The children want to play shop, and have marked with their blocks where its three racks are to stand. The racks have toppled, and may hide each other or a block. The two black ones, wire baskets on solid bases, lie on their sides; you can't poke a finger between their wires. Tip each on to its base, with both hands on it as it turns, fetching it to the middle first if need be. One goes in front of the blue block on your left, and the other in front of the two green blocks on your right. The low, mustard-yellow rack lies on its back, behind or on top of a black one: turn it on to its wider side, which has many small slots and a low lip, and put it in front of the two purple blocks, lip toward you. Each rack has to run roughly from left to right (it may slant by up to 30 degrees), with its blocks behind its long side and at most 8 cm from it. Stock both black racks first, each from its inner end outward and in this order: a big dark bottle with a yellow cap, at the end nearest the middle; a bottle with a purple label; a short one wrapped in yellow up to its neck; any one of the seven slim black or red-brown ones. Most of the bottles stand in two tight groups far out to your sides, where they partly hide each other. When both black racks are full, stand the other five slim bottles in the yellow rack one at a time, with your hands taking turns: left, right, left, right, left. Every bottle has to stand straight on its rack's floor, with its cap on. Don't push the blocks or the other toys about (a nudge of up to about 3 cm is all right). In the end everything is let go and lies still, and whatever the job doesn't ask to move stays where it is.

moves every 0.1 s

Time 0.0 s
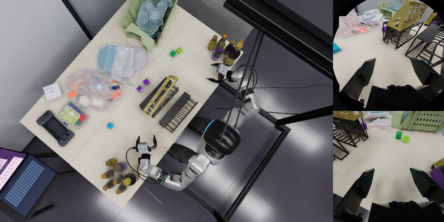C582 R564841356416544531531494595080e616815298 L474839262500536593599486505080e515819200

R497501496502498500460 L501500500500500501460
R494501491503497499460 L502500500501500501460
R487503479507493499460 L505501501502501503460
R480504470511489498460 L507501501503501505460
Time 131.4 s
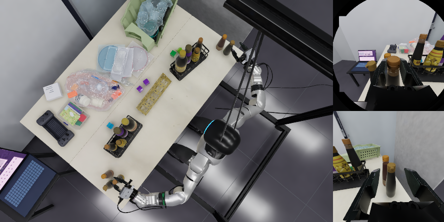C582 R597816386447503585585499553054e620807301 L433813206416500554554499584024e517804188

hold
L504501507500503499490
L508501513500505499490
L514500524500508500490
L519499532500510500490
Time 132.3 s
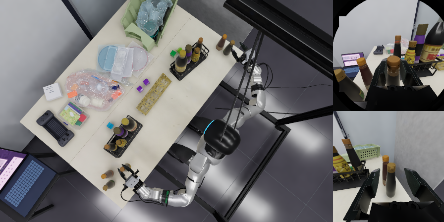C582 R597816386447503585585499553054e620807301 L443812224429500570570500571024e522803185

L516501524500508499490
L516503524499508499490
L518504527499509499490
L522501536500512500490
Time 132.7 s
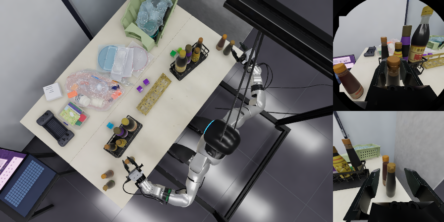C582 R597816386447503585585499553054e620807301 L450812234437500578578499563024e523803185

L516503525500508499490
L516503525499508499490
L518502528499509500490
L523502535499511500490
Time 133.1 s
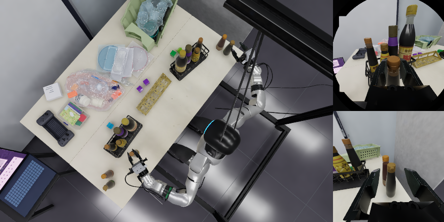C582 R597816386447503585585499553054e620807301 L456812244447500585585499553024e522804185

L516501525499508500490
L516502525499508500490
L517503529499509500490
L523502536499512500490
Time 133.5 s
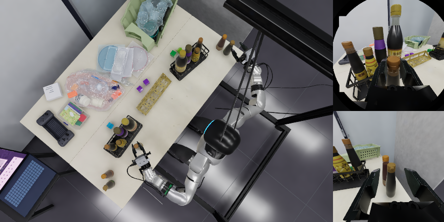C582 R597816386447503585585499553054e620807301 L462811254457499590590499543024e520805186

L516503525499508499490
L516504525499508499490
L518503529499509500490
L523502536499512500490
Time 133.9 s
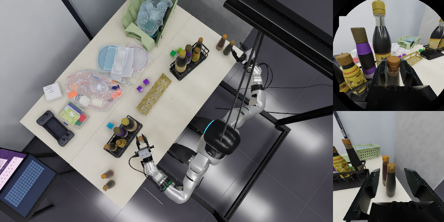C582 R597816386447503585585499553054e620807301 L468811264467499594594499533024e517806189

L516504524499508500490
L513504526498506499490
L512502531499506500490
L516500540499508500490
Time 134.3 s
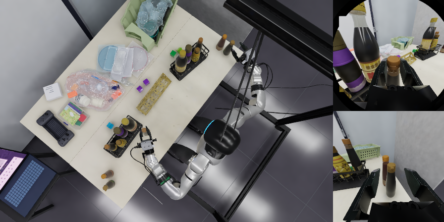C582 R597816386447503585585499553054e620807301 L472810274476499597597499524024e512807193

L514503540499507499490
L513504541498506499490
L512503542498505499490
L507505527498503499490
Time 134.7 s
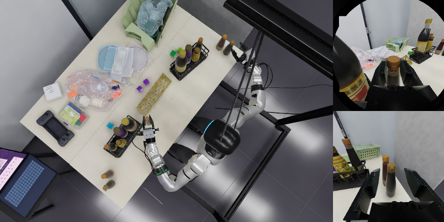C582 R597816386447503585585499553054e620807301 L477809288484499599599499516024e506811202

L506505527498502499490
L507503533498503500490
L510497542499505501490
L506502528498503501490
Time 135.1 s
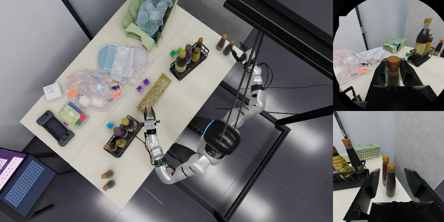C582 R597816386447503585585499553054e620807301 L479809299488499599599498512024e502813211

L506504528498503500490
L507501534499503501490
L510495543500505501490
L507499529499503502490
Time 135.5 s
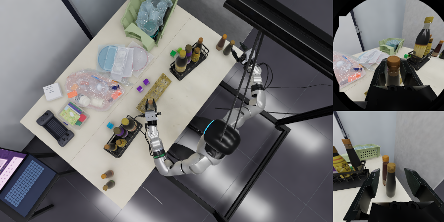C582 R597816386447503585585499553054e620807301 L481809310492500600600497508024e500814221

L507501529498503501490
L509499535499504502490
L511495541500505502490
L507498528500503502490
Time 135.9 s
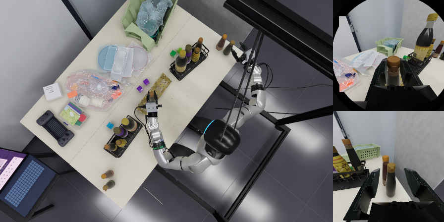C582 R597816386447503585585499553054e620807301 L483809321495501600600497505024e499813231

L506502522500503502490
L507503522501504502490
L509502523501504503490
L507499516501503503490
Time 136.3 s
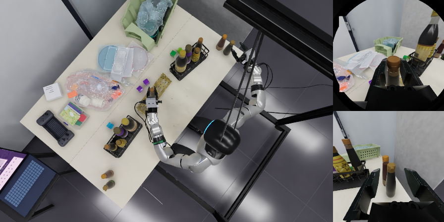C582 R597816386447503585585499553054e620807301 L483813326496502600600496504024e500813237

L507501510501503503490
L507502507501503503490
L508502507502503503490
L508503506501502503490
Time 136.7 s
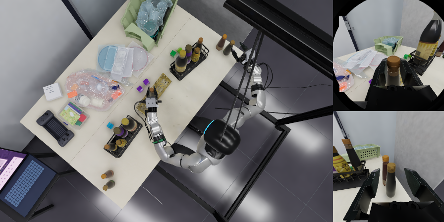C582 R597816386447503585585499553054e620807301 L482815327496502600600497504024e501814238

L509503506501502502490
L509499507501503502490
L509499507502503502490
L509500507501503503490
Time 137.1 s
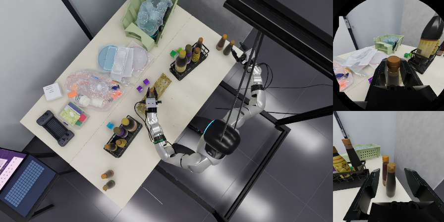C582 R597816386447503585585499553054e620807301 L482818327496502600600497504024e502815238

L510497507502503503490
L510497506501503502490
L510497506500503502490
L510497506500503502490
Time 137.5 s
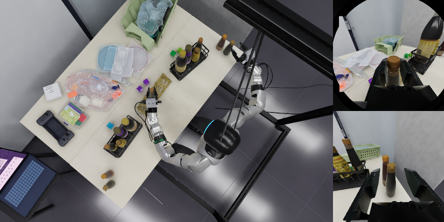C582 R597816386447503585585499553054e620807301 L482818327496501600600497504024e502815238

L510497506500503502490
L510497506500503502490
L508497505
L505497504
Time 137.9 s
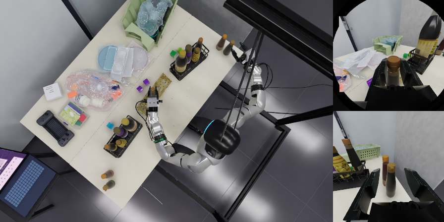C582 R597816386447503585585499553054e620807301 L484818328498501600600499502024e502815239

L503498502
L501498501
L500498500
L500498500
L500498500
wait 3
R497502505 L499503500
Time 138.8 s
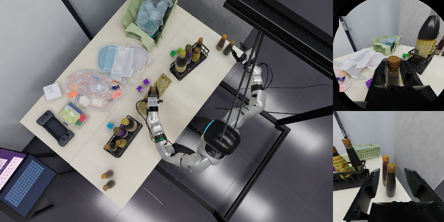C582 R597816386448503585585499553054e620807302 L485817328499501600600499501024e502815239

R494504510500501501500 L499507500
R491508517 L498506500
R489511520 L499506500
R491512518 L499505500499499500520
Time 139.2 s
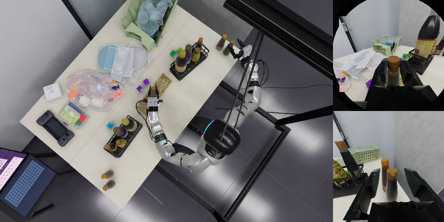C582 R594817392448500586586501552054e615808307 L484817329499500600600500501025e502815239

R494512514499500497500 L499505500499500500520
R496510509499500497500 L500503497499500499517
R496507507 L500502494
R497505503499500498460 L500494488
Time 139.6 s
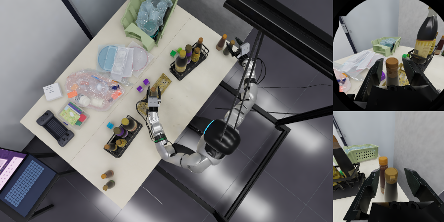C582 R592819396449502586586500551048e611808311 L485816328500500600600501500043e502815238

R497503501499499499460 L499489483
R497502499500499499460 L498487476499497498510
R497501499500499499476 L498487471499496497510
R497501500500499499477 L495493465499492497506
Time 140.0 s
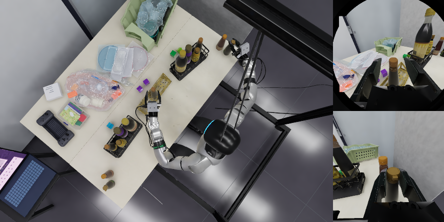C582 R592820396449502586586500551024e610808311 L483811319496500600600501504052e500814229

R497501500500499499477 L492497462500488497500
R497501500 L492500466500488497500
R499499500 L490500466500487498500
R499497500 L488501463500486498500
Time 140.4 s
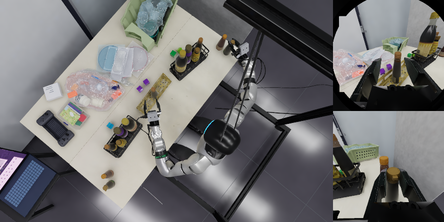C582 R592820396448503585585499552024e611808311 L481811307481500598598499519052e502815217

R499495500 L487504460500485498500
R499487498 L487502460500485498500
R499480497 L486501460501485498500
R498473496 L486501460501485498500e518500471
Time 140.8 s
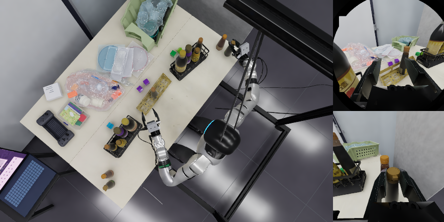C582 R592818394448507585586498552024e613807309 L476812293464501593593497536052e507815206

R496470497503499503490 L486501459500485499500
R497471497503499503490 L485501458500484499500
R498474497503500503490 L485502459500485499500
R499480498503501503490 L485502459500485499500
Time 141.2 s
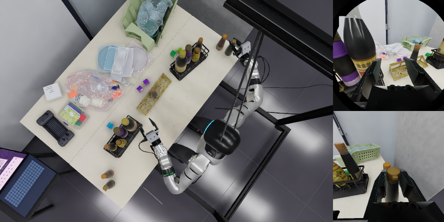C582 R591812393448506585585499552024e617804308 L472813279448502586585496552052e514814197

R499485500503500503490 L485502458499484499500
R500488501503500502490 L486502458499484500500
R501490502 L485502458500485500500
R502490502502501502490 L483502458499485500500
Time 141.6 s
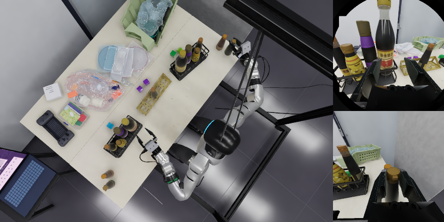C582 R591811393448505585585499552024e617804307 L467814265434502575575495566052e520811190

R502490502502501502490 L482503458499485499500
R501492501 L481504458499486499500
R500495500 L480504458499486499500
R500498500 L478506457498486499500
